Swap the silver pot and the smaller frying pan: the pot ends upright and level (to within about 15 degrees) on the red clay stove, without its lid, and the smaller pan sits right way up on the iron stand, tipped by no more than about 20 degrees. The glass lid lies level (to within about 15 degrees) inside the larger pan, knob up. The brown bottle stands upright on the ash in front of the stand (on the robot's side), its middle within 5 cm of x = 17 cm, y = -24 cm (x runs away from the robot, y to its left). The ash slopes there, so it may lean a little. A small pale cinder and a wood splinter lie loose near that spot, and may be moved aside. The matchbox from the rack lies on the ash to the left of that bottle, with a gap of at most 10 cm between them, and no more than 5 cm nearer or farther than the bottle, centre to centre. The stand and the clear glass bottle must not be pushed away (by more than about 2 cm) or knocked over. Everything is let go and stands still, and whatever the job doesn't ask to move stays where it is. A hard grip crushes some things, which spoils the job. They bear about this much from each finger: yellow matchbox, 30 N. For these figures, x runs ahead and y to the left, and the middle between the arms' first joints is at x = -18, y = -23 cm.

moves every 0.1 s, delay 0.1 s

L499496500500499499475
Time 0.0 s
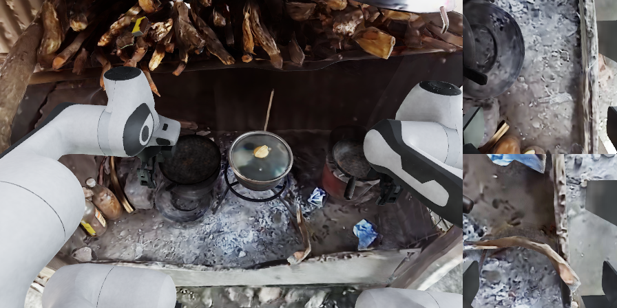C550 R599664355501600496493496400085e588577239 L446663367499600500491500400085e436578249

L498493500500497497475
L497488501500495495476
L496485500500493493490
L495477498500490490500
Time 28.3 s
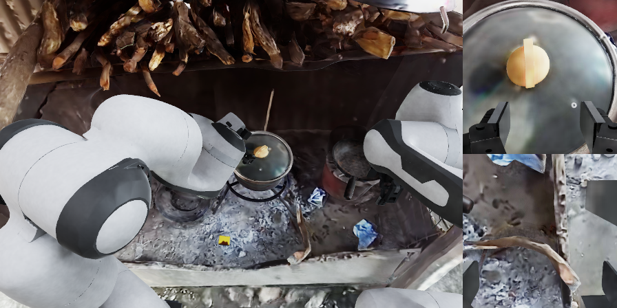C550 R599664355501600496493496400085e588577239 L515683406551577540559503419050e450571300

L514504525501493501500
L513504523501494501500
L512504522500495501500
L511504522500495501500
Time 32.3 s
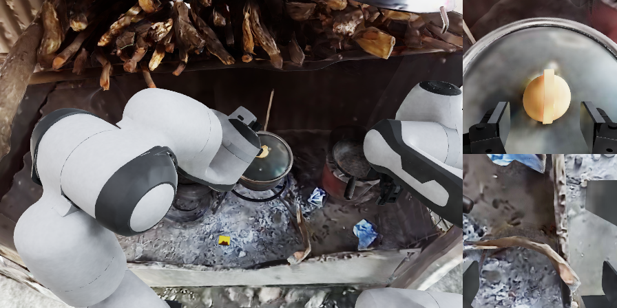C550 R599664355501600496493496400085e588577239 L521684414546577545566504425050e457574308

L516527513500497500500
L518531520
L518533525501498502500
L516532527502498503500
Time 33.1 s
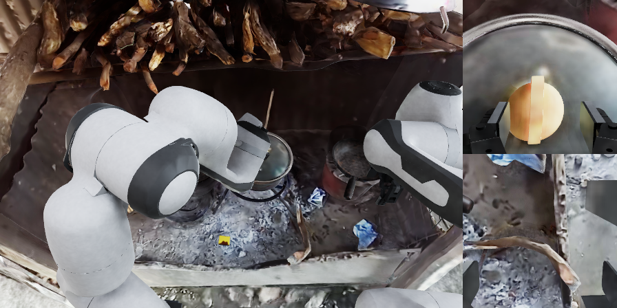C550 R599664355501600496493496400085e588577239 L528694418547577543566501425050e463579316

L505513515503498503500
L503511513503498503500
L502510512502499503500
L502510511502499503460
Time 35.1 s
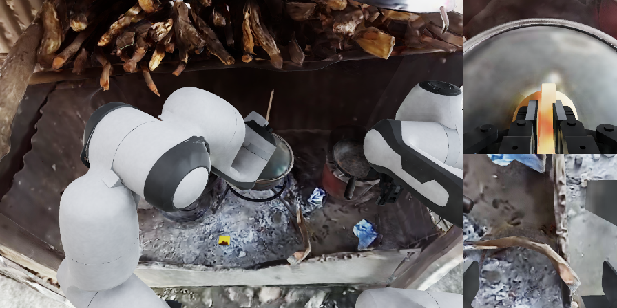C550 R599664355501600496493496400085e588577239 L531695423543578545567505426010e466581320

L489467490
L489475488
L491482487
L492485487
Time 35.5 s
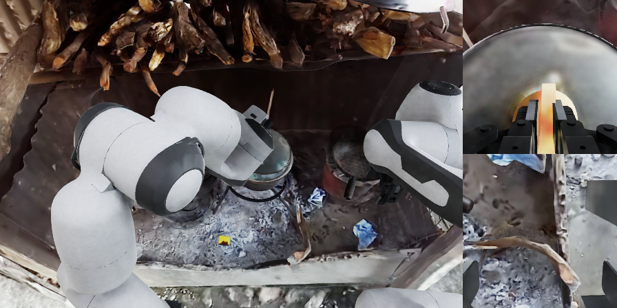C550 R599664355501600496493496400085e588577239 L529690423543578546568506426010e464580317

L494485489
L497485492
L499486496
L500490499
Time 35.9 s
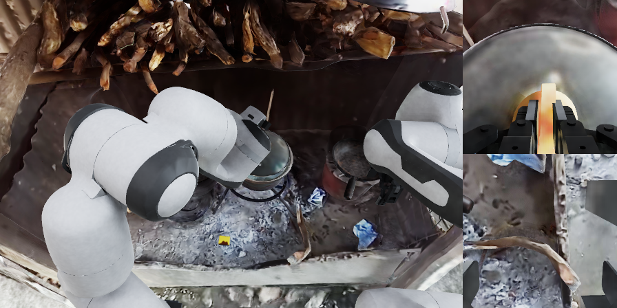C550 R599664355501600496493496400085e588577239 L528688420544578545567505426010e462578314

L501496501
L501501502
L502504503
L501504503
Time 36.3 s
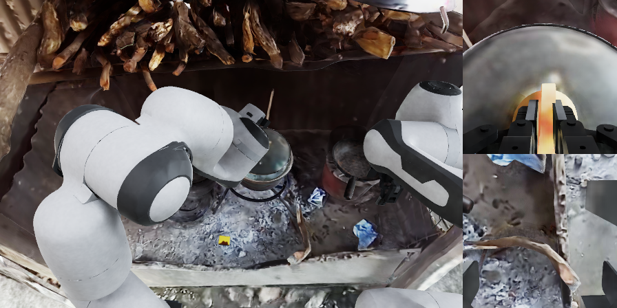C550 R599664355501600496493496400085e588577239 L527686419545577545567504426010e461577313

L501503503
L501503503
L501503503
L501503503
L501503503
L501503503
L502502504
L502500504
L502499504
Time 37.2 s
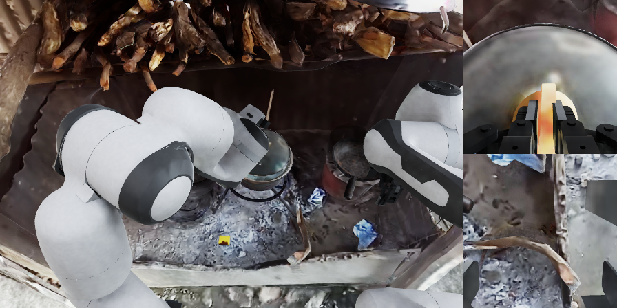C550 R599664355501600496493496400085e588577239 L527687419545577545567504426010e461577313

L502498504
L501499503
hold
hold
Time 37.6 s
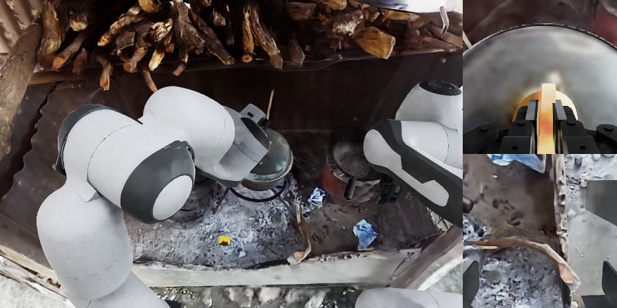C550 R599664355501600496493496400085e588577239 L528687420545577545567505426010e461577314

hold
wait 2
L492499500501498500490
L485499501500497499490
L472500501500495499490
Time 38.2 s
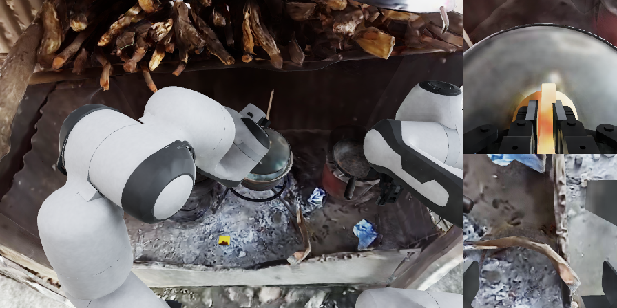C550 R599664355501600496493496400085e588577239 L527687421544577546568505427010e461578314

L461500501500494499490
L451499499500493499490
L447498496500493499490
L446495493500493499490
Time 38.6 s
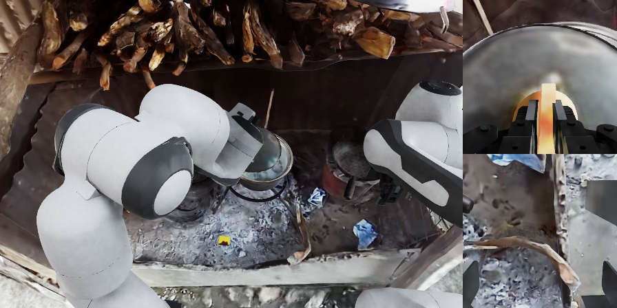C550 R599664355501600496493496400085e588577239 L516689425540577549574504433010e459577315

L447492490500494499490
L448490488500494498490
L448489487500494498490
L462489486500496498490
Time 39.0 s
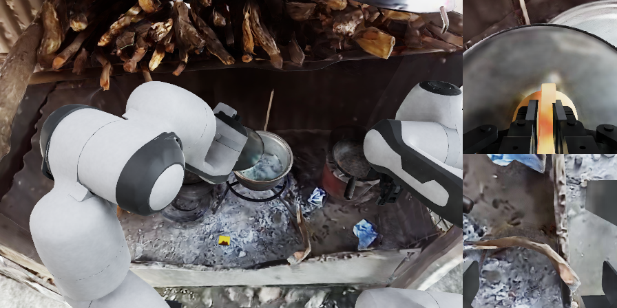C550 R599664355501600496493496400085e588577239 L500689427535578552581504441010e456576314

L463490486500496497490
L462491486500496497490
L457492487500495497490
L466492487501497497490
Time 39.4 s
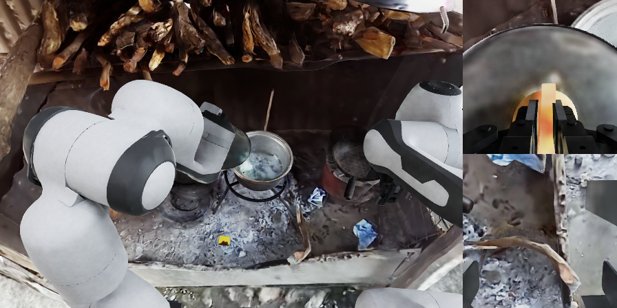C550 R599664355501600496493496400085e588577239 L488689428531578555585503447010e453575312

L464491487501497497490
L463491487501497496490
L458491487500496496490
L468491487500498496490
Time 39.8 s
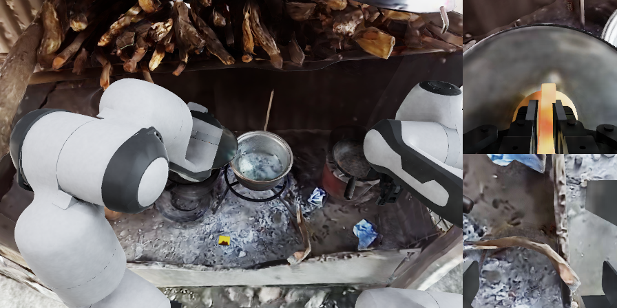C550 R599664355501600496493496400085e588577239 L476689429527578557589503454010e450574312

L467493488500497496490
L466496490501497496490
L461498492501496496490
L471498492501498496490
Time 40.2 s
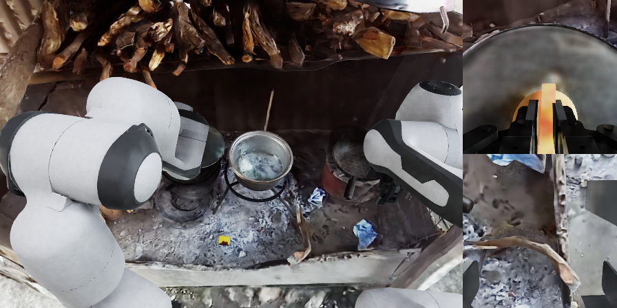C550 R599664355501600496493496400085e588577239 L464689430523578558592502460010e448574311

L480508500501498497490
L489518507501498497490
L493528516500498497490
L498536526500498498490
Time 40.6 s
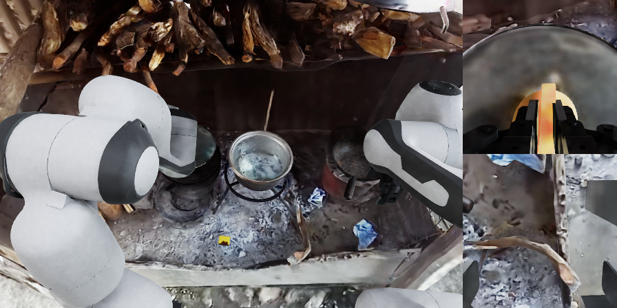C550 R599664355501600496493496400085e588577239 L457692430522577559594501465010e448575315

L501542533
L504542535501499499490
L505543532
L505542528502499499490
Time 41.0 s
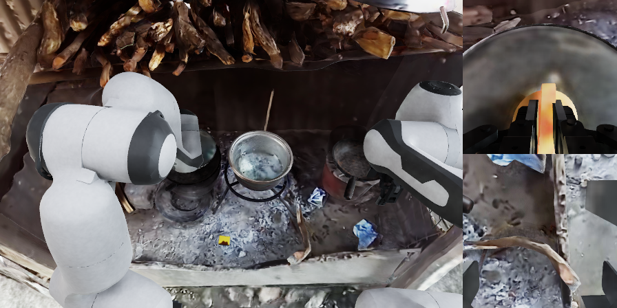C550 R599664355501600496493496400085e588577239 L458704438521578559595499467010e452581326

L504541521
L503538515
L503534510
L503529507
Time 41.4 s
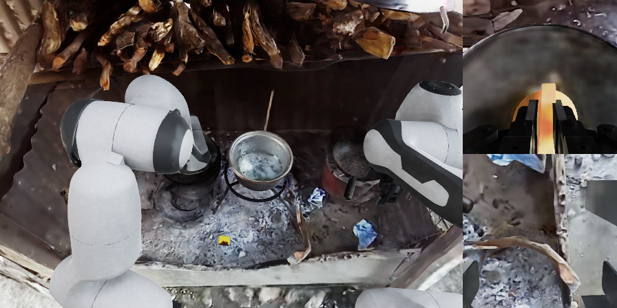C550 R599664355501600496493496400085e588577239 L458717442520578559595499469010e456589336

L503523506
L503513505
L503509505
L503507505503501500490
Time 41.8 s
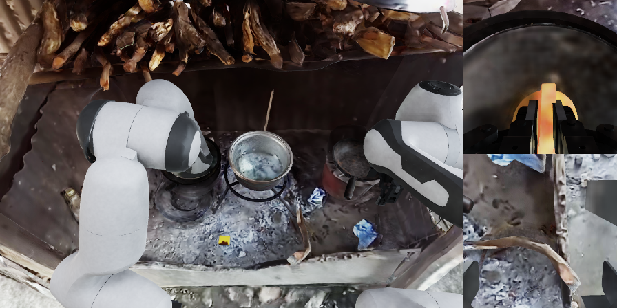C550 R599664355501600496493496400085e588577239 L458724443520578559595499469010e458593340

L503506504503501500490
L504507503
L504508503
L503508503
